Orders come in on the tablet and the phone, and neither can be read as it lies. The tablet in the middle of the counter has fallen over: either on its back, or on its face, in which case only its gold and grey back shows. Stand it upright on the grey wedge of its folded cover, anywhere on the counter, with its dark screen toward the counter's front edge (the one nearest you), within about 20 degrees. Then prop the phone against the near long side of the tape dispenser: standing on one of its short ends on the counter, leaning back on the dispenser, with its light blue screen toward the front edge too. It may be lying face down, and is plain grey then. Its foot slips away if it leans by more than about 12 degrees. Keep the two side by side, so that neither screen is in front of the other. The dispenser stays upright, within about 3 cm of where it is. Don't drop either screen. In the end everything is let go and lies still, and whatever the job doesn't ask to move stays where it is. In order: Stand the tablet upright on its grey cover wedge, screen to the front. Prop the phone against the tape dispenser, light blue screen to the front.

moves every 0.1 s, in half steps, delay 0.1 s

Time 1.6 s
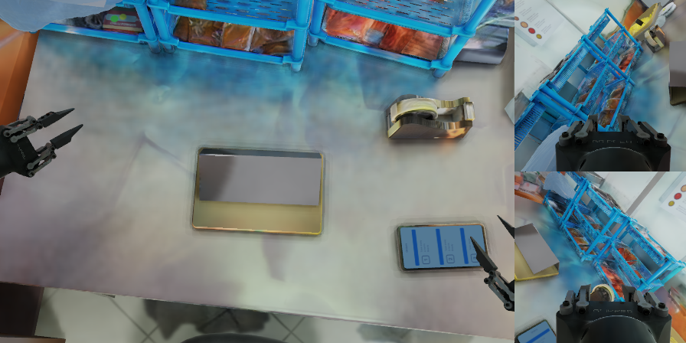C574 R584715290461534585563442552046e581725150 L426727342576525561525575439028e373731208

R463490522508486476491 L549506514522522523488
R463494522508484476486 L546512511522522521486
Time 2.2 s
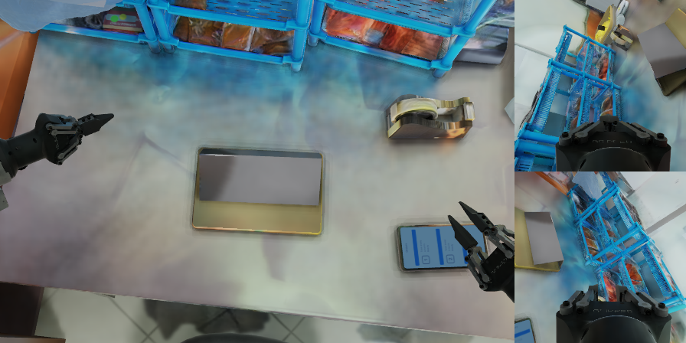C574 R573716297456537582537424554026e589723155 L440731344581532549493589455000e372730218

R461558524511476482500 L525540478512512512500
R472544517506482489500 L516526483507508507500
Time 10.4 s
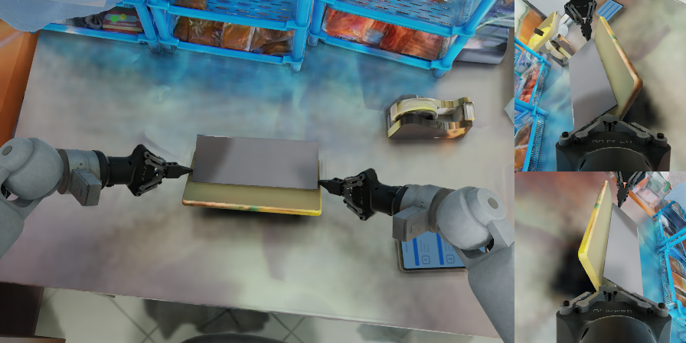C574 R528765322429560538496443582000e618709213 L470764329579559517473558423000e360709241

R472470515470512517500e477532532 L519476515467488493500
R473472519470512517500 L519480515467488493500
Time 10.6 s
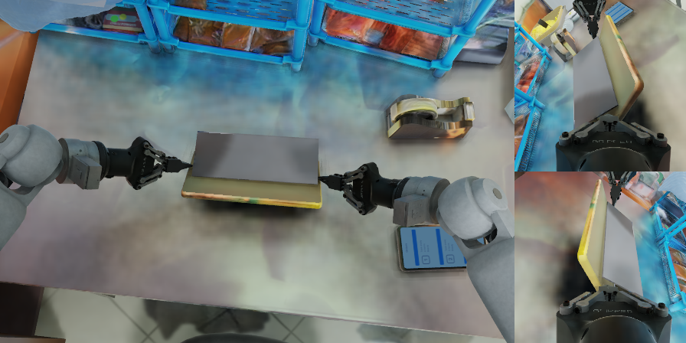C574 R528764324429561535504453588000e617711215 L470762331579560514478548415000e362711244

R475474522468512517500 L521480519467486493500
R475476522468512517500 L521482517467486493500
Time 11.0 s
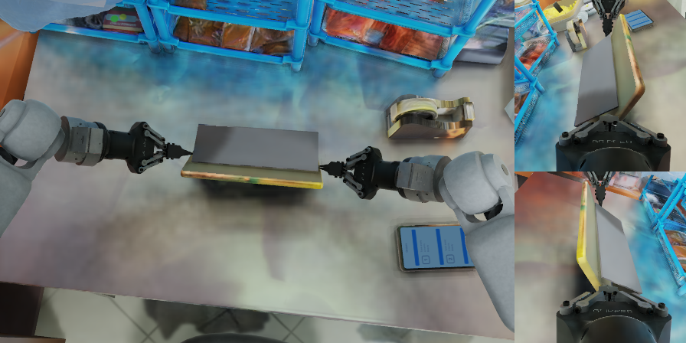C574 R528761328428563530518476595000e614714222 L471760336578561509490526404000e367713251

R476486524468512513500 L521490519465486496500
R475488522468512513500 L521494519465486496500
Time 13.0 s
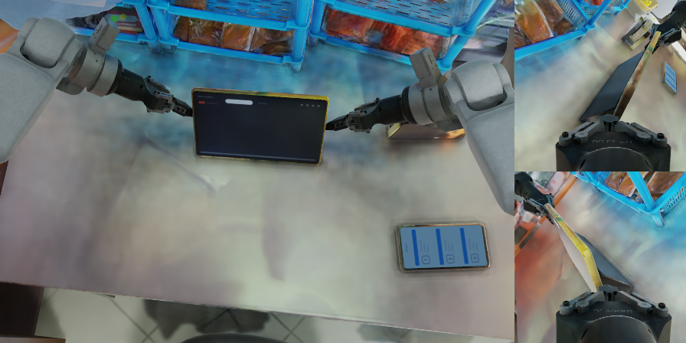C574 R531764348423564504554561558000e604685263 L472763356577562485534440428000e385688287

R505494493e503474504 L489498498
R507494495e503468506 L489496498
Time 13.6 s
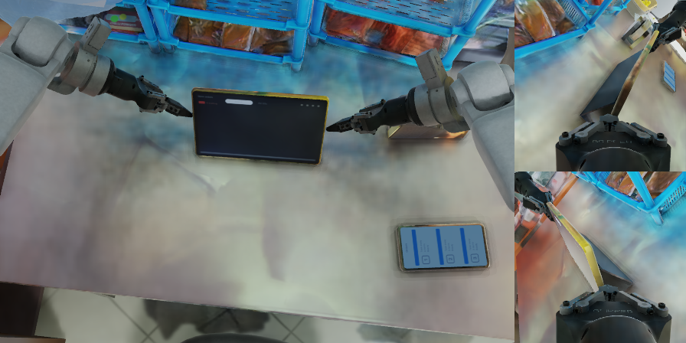C574 R533763347423564504553561559000e605680263 L470762355577562485534440428000e383684288

R498498498e499490504
hold
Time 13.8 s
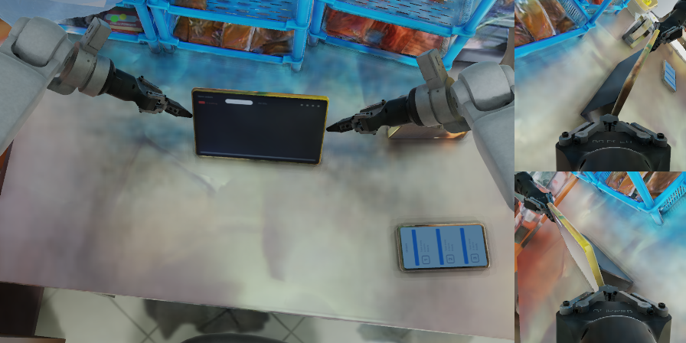C574 R533763347423564504553561558000e605680263 L469763355577562485534440428000e383684288

R494498499
R494498499
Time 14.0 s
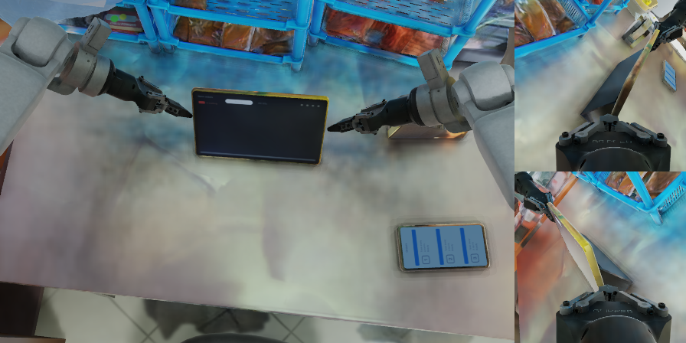C574 R534763347423564504553561559000e605679263 L469763355577562485534440428000e383684288

R496500499
hold
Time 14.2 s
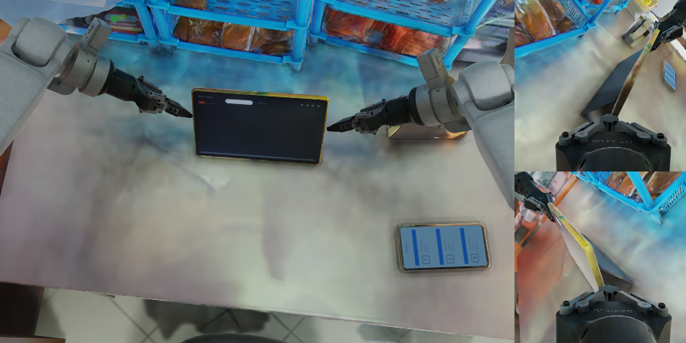C574 R533763347423564504553561559000e605679263 L469763355577562485534440428000e383684288

hold
hold
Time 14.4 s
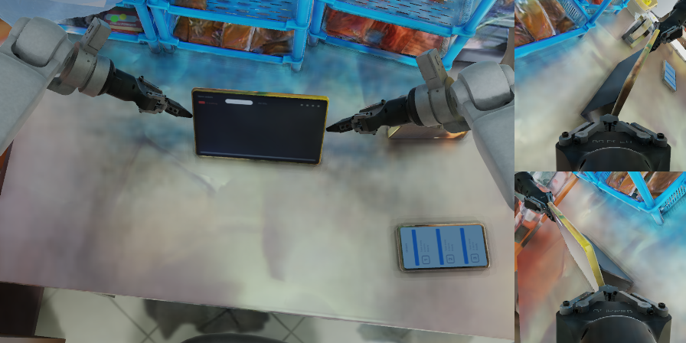C574 R533763347423564504553561559000e605679264 L469763355577562485534440428000e383684288

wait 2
R520476497 L476488500
R539454494 L452474502
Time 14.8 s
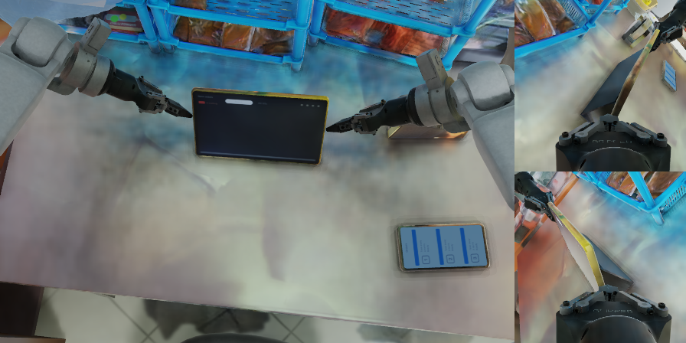C574 R533762347423563503553561559000e605679263 L469762355577562485534440428000e383683287

R540462498 L456478505
R540470483505500495514 L472476488500500500517
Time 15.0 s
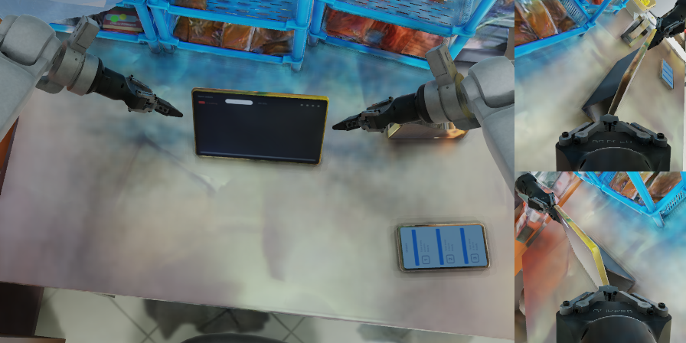C574 R537757347422563504552561559000e607676262 L464760355577562485534440428000e381682286

R543470463509498491508e538446457 L476470465500502500517e462462476
R538472472509498492506e531446465 L479472471500500500514e469460481
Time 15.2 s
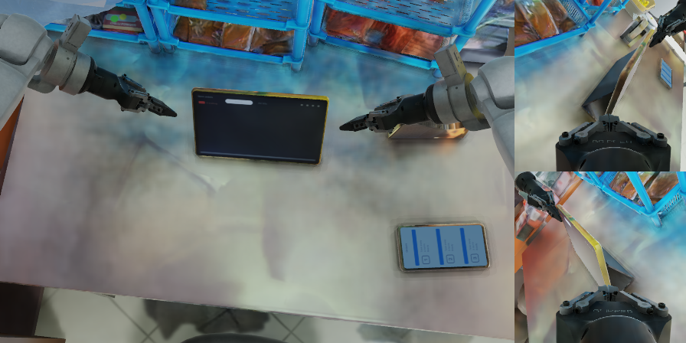C574 R540755344424564504553559561005e609673259 L461758354577561485534440428007e379680285

R534480462510496488513 L489476459500502500538
R534484446514494486514 L493474444500502500535
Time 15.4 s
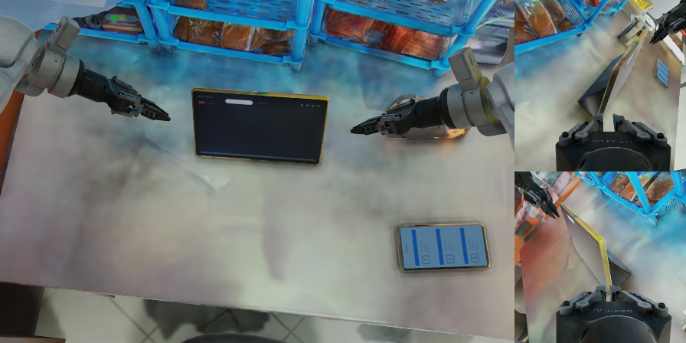C574 R544752341426567506555555563009e613668255 L459755351578561486534440428021e374676282

R537476443514496486510 L491468443500500500525
R535480442516494485518 L498466439500502500536
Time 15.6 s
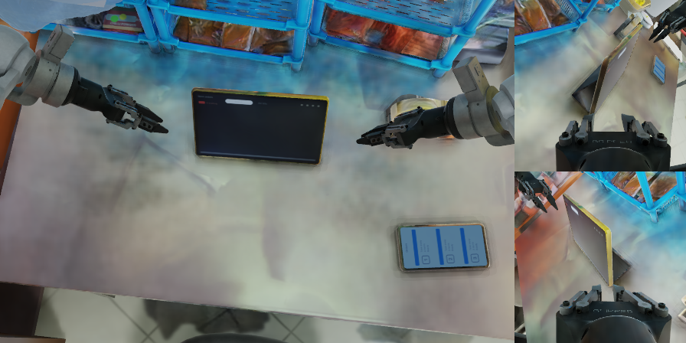C574 R548750336430570508556549567019e617665248 L457753345577562486535440428046e370674278

R533480438518492485516e534464422 L502464435500502500530e461466458
R535482438516494485511e532466420 L500464437500502500521e462466455
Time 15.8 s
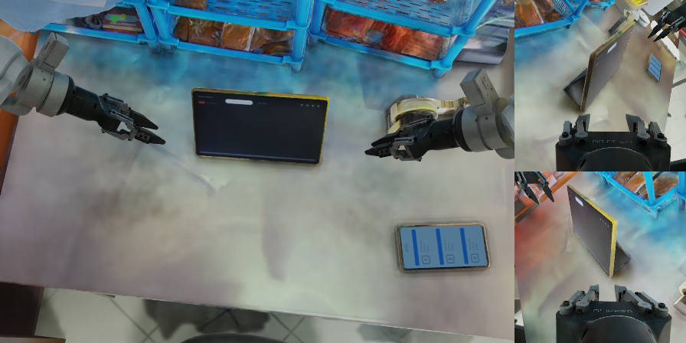C574 R551748331433574511557541571028e621662241 L457749340577562486535440428066e366672273

R541490439516490485517 L497466432500504500517
R543496440516488487514 L497466430500502500513
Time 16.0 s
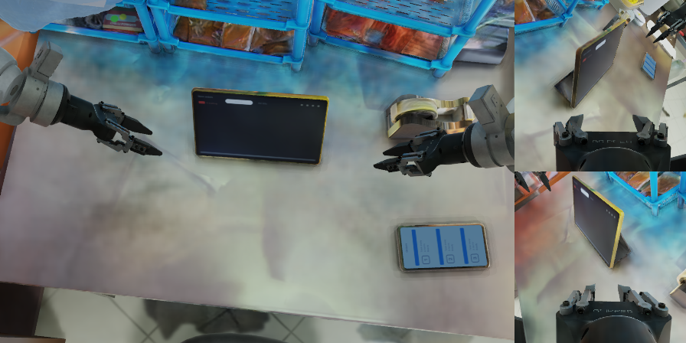C574 R555747325437577514557534575037e623659233 L456746334577562486535440428080e362669268

R540498447513488490510 L498468436500502500509
R541506455511484492513 L500468435500502500514
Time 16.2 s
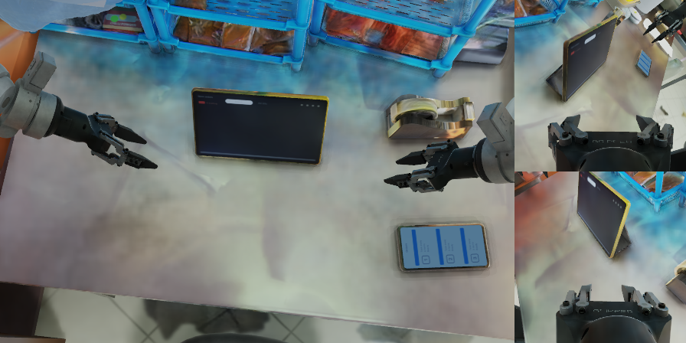C574 R560747319440579515555527579047e626659226 L455743327577562486535440428089e358667263

R548516460509480492511 L497468432500502500512
R553522463507482493508 L495468434500502500509
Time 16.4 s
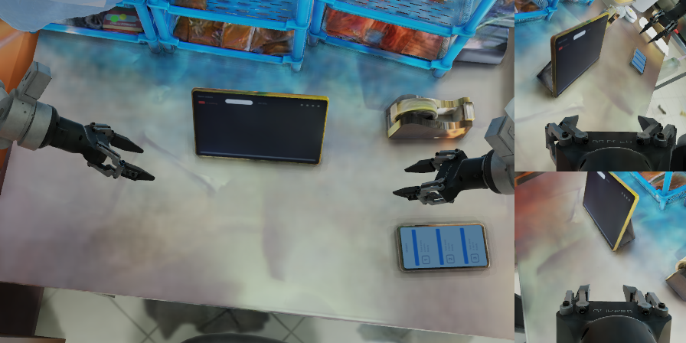C574 R564748315441580514550522584054e627659222 L455740321577562486534440428096e355664258

R558524468509482494513 L502482459
R562526468509478494512 L504494485
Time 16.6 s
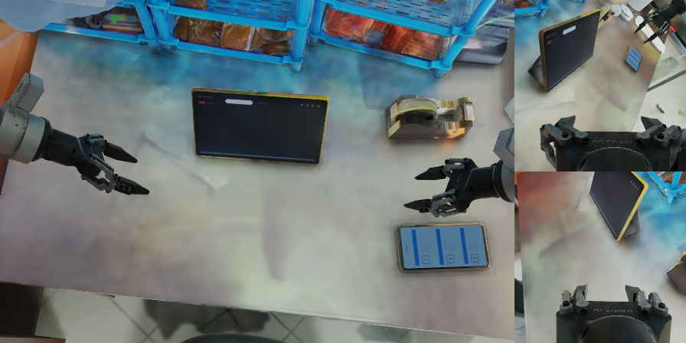C574 R569750311442581512544518588060e627659220 L454737316577562485534440428101e353661254

R560526468507480495508
R560528470505480493513 Le505480503
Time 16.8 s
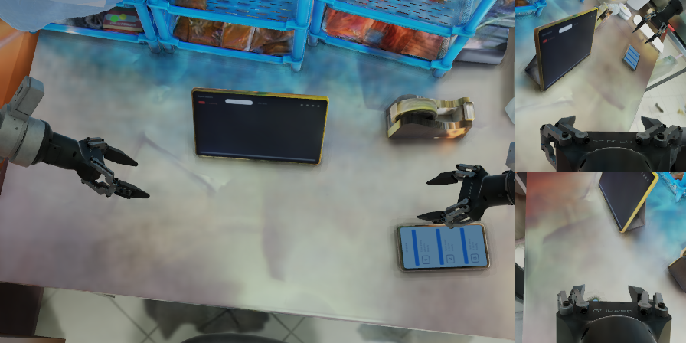C574 R574752308443582510536514592069e628660218 L454737315577562485534440428101e353660253

R563532466507478493511 Le505476505
R558530468507480495508
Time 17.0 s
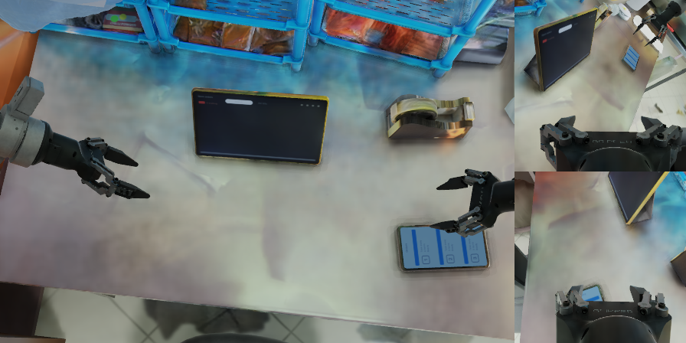C574 R580755305444583507528511595076e628660217 L454736315577562485534440428101e353659253

R559530466505482495513
R560530468505480493511
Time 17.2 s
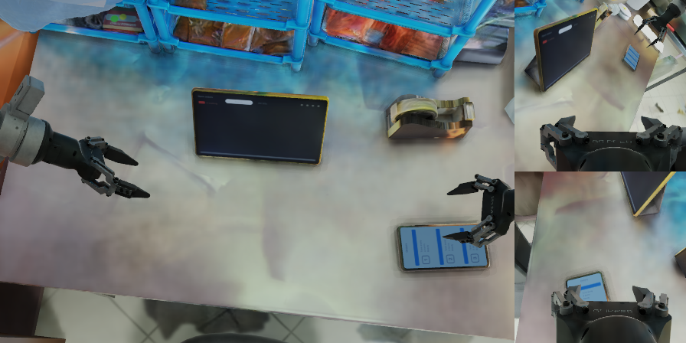C574 R585758301445584505521508598082e628661216 L455736315577562485534440428101e354658254

R556528471505482495508 Le507474505
R534518482504490497500e502514489 Le507468507
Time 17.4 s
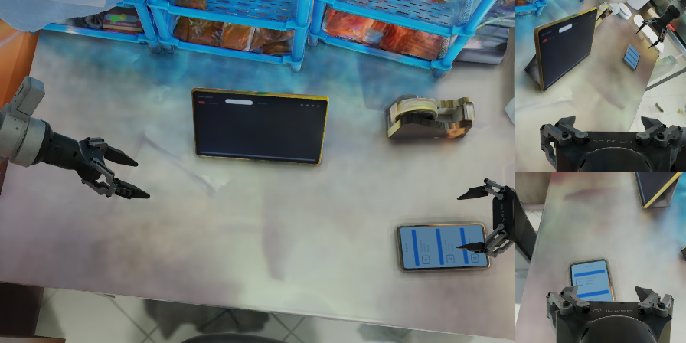C574 R591760298447585502513505599090e628662215 L454737315577562485534440428101e354658254

R530516483502492498511e502514489
R528512485504490497511
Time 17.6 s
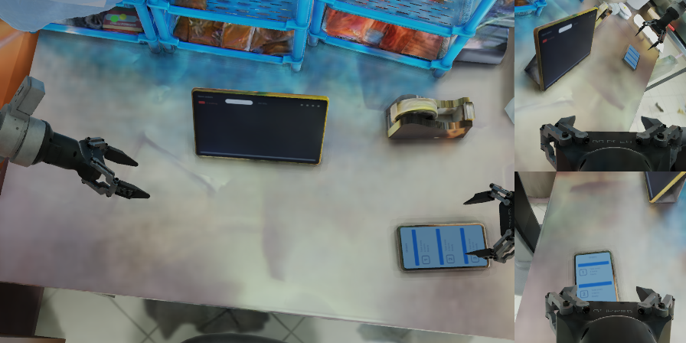C574 R594762296447585501509504600092e628663214 L454736315577562485534440428101e354655254

R530514485504492497508
R524512488504494497500 Le509470507
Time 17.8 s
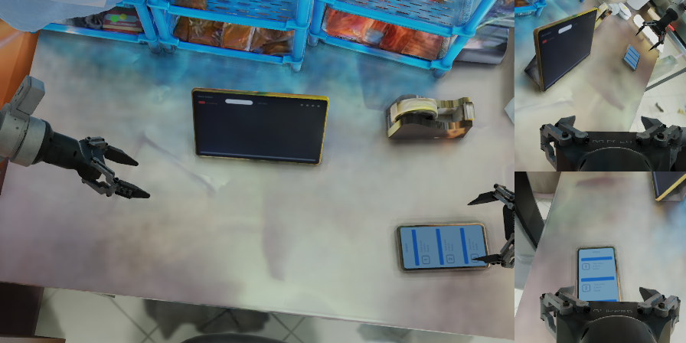C574 R596763295448585500505503600101e628663214 L454736315577562485534440428101e355655255

R522510488502496498500 Le511464508
R518508489502496498500
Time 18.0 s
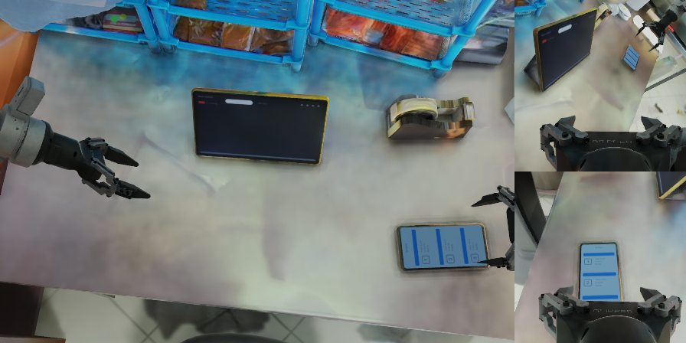C574 R598764294449586500502501600102e629664213 L455736315577562485534440428101e355653255

R517508489
R513508492500498498500
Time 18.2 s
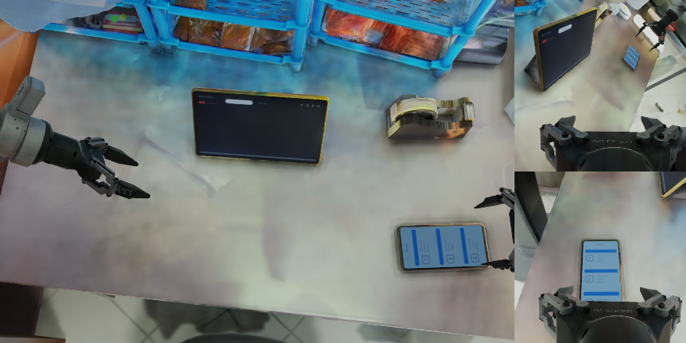C574 R599765293449586500501501600102e629664213 L455736315577562485534440428101e356652256

R513508492500496498500 Le514464510
R513508492 Le516458512
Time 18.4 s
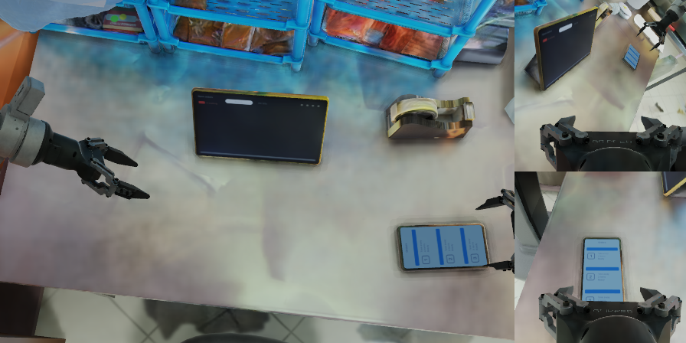C574 R600765293450586499500501600102e629664213 L455737315577562485534440428101e356651256

R513508492500498500500
R509506494
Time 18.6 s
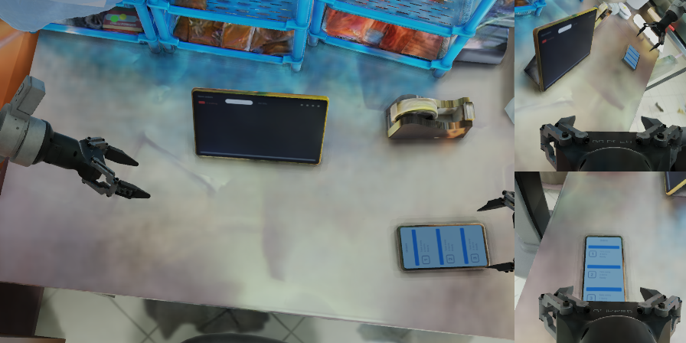C574 R601766292450586499498500600102e629664213 L455736315577562485534440427101e357648257

R506504497
R504502497 Le511476506
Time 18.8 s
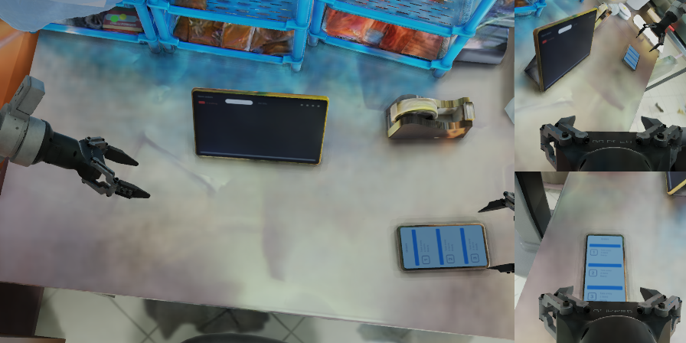C574 R602766292450586499498500600102e629664213 L454736315577562485534440428101e357647257

Le509476507
hold
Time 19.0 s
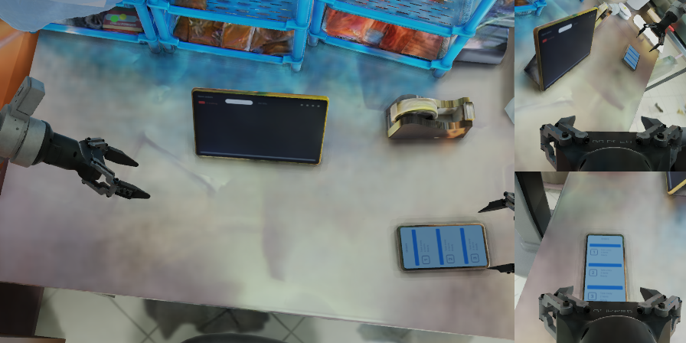C574 R602766292450586499498500600102e629664213 L454737315577562485534440428101e358646258

hold
hold
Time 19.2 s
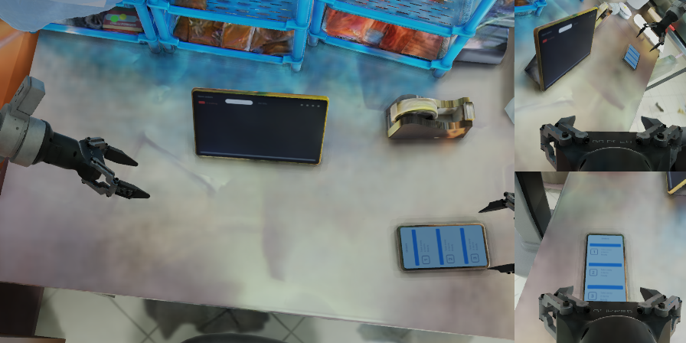C574 R602766292450586499498500600102e629664213 L454737315577562485534440428101e358645258

hold
hold
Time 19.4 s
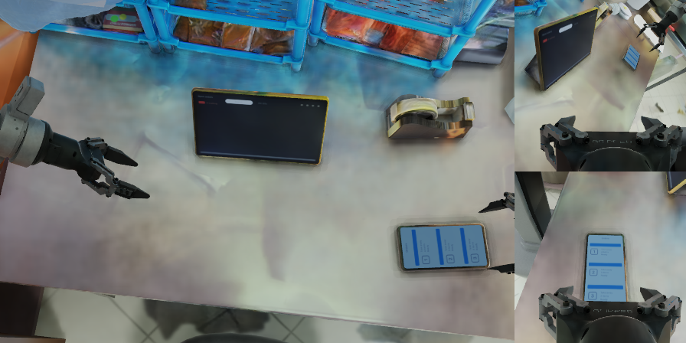C574 R602766292450586499498501600102e629664213 L454737315577562485534440428101e358645258

hold
hold
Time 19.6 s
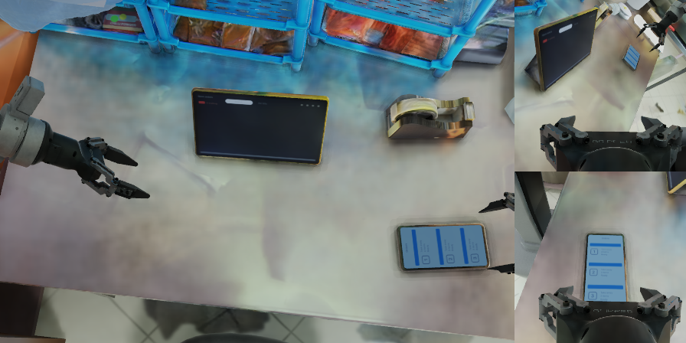C574 R602766292450586499498501600102e629664213 L454737315577562485534440428101e358645258

hold
R488524500
R478546500
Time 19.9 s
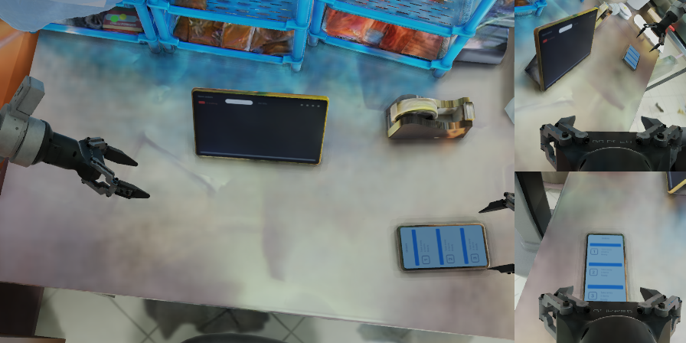C574 R602767292450587499499500600102e629664213 L454737315577562485534440428101e359645258

R479538495
R479530497
